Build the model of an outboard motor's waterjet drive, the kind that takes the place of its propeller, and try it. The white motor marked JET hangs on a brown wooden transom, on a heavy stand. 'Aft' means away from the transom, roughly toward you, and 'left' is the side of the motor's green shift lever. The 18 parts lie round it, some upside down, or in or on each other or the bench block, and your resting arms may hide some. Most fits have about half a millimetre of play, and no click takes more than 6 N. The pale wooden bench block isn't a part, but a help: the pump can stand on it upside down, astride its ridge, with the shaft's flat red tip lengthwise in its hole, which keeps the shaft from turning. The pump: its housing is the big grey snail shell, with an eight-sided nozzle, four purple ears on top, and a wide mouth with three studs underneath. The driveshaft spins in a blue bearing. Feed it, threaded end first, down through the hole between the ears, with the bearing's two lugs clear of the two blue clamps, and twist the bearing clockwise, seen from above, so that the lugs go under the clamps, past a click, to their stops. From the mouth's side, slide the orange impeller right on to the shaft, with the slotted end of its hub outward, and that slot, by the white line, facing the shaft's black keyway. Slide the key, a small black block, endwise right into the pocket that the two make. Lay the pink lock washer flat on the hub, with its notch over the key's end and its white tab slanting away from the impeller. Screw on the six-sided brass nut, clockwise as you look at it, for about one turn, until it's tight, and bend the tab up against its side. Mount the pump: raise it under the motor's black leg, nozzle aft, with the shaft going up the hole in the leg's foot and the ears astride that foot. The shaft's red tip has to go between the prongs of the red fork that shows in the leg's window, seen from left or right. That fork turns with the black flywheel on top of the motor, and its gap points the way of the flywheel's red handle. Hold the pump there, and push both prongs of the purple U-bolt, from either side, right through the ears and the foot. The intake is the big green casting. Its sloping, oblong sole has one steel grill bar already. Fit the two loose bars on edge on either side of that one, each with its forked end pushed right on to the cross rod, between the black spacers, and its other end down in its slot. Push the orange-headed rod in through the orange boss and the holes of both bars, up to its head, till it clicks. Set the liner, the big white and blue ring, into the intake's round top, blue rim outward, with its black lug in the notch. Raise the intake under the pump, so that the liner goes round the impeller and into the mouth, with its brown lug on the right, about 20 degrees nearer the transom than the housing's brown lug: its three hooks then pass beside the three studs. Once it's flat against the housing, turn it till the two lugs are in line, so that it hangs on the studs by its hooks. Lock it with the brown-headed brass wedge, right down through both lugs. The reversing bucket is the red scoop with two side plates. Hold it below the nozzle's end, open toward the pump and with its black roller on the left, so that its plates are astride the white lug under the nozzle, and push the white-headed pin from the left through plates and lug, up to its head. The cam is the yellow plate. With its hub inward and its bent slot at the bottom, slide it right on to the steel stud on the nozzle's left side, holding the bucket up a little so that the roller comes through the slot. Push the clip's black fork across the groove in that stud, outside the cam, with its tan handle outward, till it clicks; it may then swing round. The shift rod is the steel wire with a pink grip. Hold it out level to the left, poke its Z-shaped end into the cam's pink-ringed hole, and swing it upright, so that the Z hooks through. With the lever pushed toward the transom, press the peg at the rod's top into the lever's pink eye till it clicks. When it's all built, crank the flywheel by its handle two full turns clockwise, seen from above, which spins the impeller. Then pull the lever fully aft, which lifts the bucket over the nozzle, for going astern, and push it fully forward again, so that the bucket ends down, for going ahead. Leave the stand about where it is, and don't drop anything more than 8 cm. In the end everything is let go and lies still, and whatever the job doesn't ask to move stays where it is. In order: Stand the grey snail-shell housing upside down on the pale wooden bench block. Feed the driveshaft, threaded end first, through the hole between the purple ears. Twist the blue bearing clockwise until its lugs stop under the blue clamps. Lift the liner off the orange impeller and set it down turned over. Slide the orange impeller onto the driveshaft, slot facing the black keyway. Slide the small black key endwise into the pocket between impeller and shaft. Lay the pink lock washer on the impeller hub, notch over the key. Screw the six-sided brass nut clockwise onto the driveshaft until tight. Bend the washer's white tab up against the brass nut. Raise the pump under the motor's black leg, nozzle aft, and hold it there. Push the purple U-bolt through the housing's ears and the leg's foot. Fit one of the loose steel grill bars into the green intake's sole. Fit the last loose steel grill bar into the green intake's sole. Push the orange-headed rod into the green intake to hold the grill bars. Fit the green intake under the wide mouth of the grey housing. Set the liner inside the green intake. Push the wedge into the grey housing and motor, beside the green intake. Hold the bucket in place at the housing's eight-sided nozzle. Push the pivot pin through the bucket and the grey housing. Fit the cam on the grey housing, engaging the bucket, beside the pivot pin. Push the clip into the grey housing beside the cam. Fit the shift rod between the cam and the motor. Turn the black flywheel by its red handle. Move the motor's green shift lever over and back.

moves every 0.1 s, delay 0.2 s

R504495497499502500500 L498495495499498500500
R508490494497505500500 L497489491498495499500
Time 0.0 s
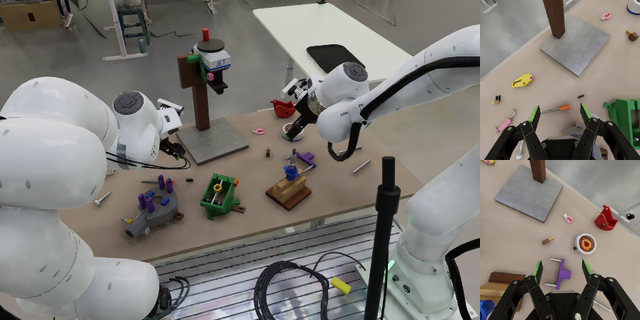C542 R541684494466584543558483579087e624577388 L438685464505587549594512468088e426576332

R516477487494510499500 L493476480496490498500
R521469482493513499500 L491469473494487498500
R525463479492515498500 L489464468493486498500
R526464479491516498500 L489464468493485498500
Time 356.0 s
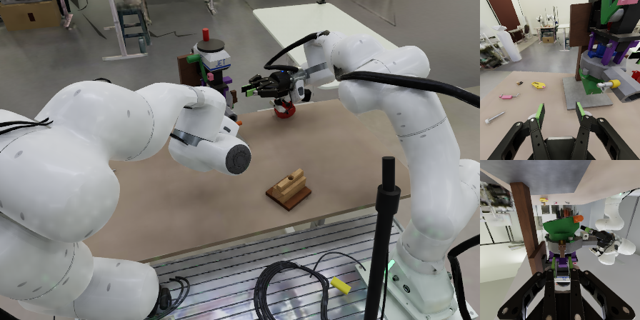C542 R501661520412502452548500412028e586610447 L457668464460545580590502544071e433577327

R526510517502501495510 L470485491
R526510518502501495511 L469486492499504499494
R526512519502502495510e512504510 L469488491498506499494
R525511518502501495508e513504510 L468488491498507499500
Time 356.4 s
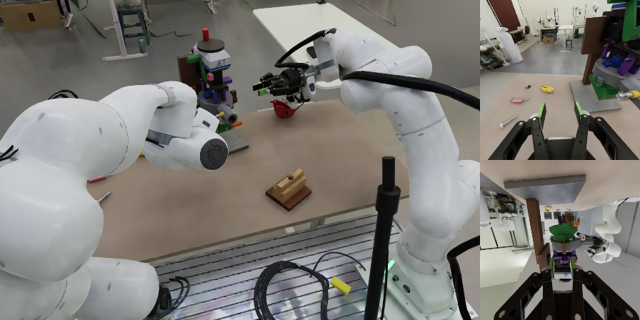C542 R512665528411509455545499411039e589612451 L445661461461545580590503543065e430579315

R525511519502502494510 L469489490499509500495
R525512519502502494510 L469492490498512500495
R523513517502502494508 L468494489498512499500
R525514517502501494510 L470495490498512499495
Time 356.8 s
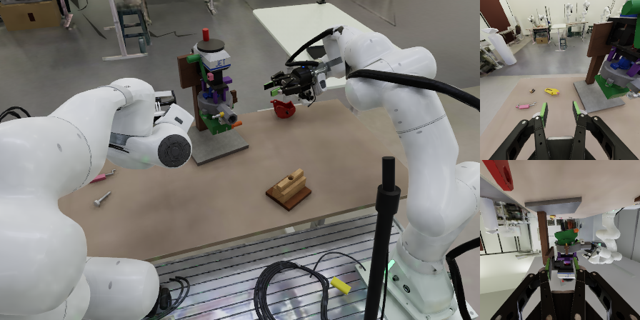C542 R523669535411518458542498409054e593614454 L432656457470547583595503532056e426582304

R526514519502502493510 L471498489498512499495
R524513518502502493510 L472500490497512499500
R523514518503502493509 L472500490498512499495
R523516518503502492505 L474504491498513499495
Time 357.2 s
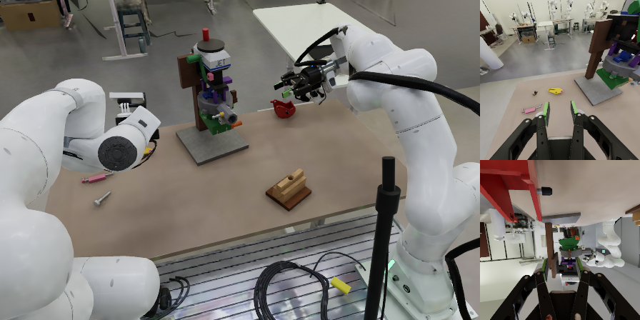C542 R533675543412528462539497408066e595617457 L420655453485550585599503516050e422584300

R523516518503503492505 L476507491498513499500
R523518518503503491500 L476508492498513499500
R522520518503503490500e507504505 L476511490497513499500
R520519517503503491500e507505505 L478513490497512499500
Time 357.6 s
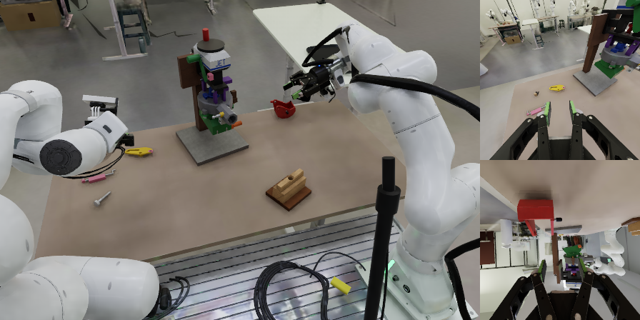C542 R543681551414540467534497406073e597619460 L409656449500553585600503498045e411585301

R519520516503504490500 L479516490497513499494
R519523516504504488500 L480521490498515499494
R512521512504503490500 L481520491498512499500
R508519509503503491500 L483521492498510499500
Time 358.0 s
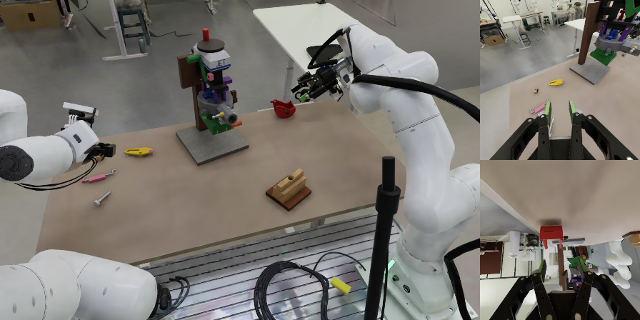C542 R552690558420554474529497404073e598621461 L399662444515556581598502480041e399587304

R509520508503503491500 L486525490498511500500
R507519507503503491500 L485527491498510499500
R502513504502502494500 L486527492499507499500
R502509503501502495500 L488528491499505499500
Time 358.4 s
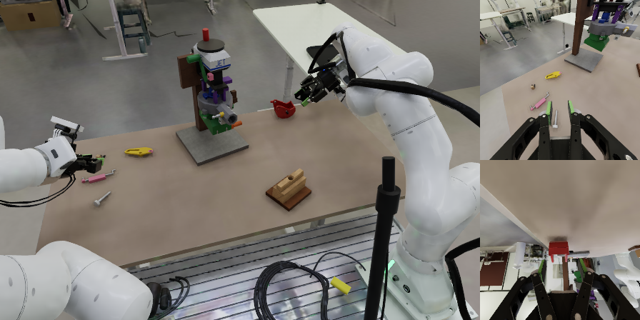C542 R556698562427566481524499403073e595621460 L392672440527559576594501465038e387591309

R502507502501502496500 L489531490499504499500
R501505501 L490531492
R500503499 L491532492
L492533492
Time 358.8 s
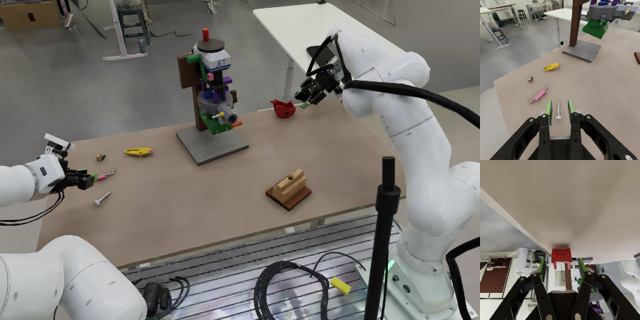C542 R557701563431571485521499402073e593621459 L386683436533560573591500459038e377597311

L495530493
L497525495e488512502
L498520496e492507504
L499516497
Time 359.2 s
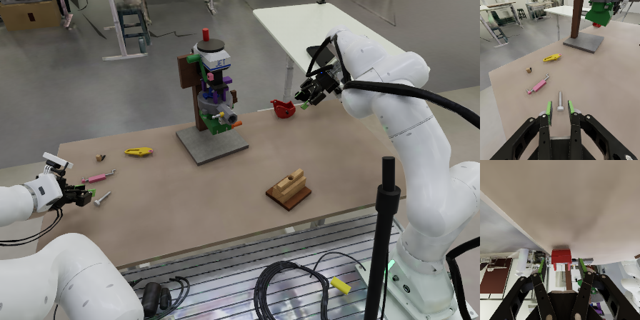C542 R557702563432571485521499402073e592621459 L383695432533559574591500459038e369605309

L500513497
L501509499
L501509499
L501508499
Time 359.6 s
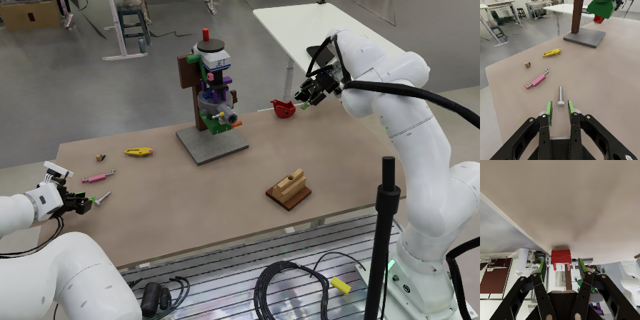C542 R557702563432571485521499402073e592621459 L382701431533559574591500459038e367607309

L501509499e496503503
L500508499e496502504
L501508498
L502506498
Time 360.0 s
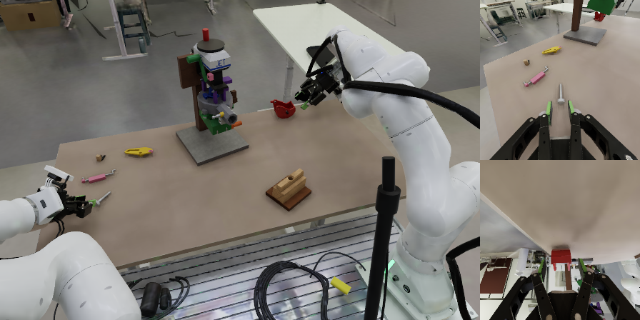C542 R557702563431571485521499402073e592621459 L381704431533559574591500459038e365609309

L503503500
L503502501
L502501500
L502501500
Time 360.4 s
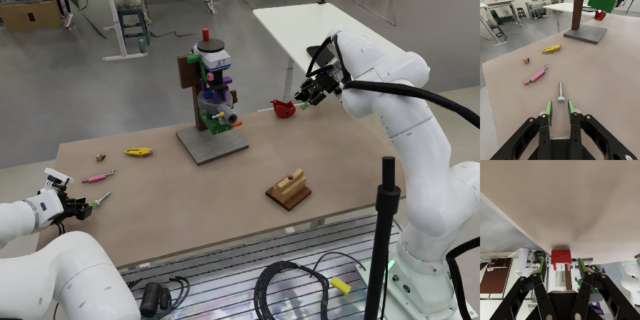C542 R557702563431571485521499402073e592621459 L381706430533559574591500459038e365610309

L502501500
L502501500
L502501500
L502501500
L502501500
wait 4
R498502500 L501502502
R496504500 L502503504
R492509500 L504507507
R489512500 L505508510500499500500
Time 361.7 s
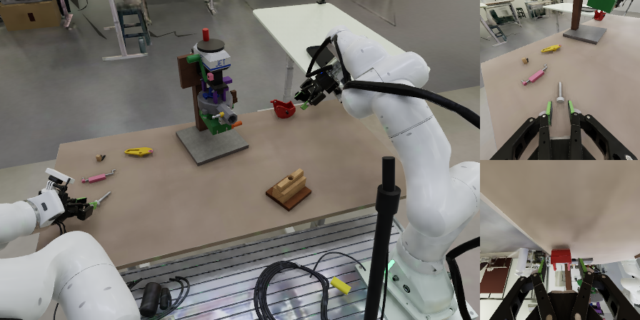C542 R556702563431571484521499402073e592621459 L382706431533559573591500459038e364610310

R492509500 L503506507
R494507500 L502504505
R495506500 L500503503
R493508499 L501503504
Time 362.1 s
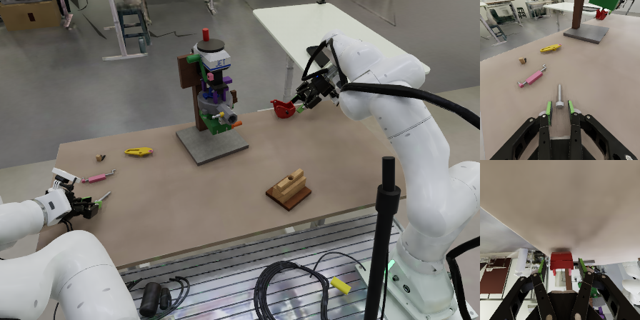C542 R553706563431571484522499402073e591623459 L384709434533559574591499460038e361613311

R494508499 L501503504
R496506500 L500501502
R497505500500499500500 L499501502
R495506500 L500501502
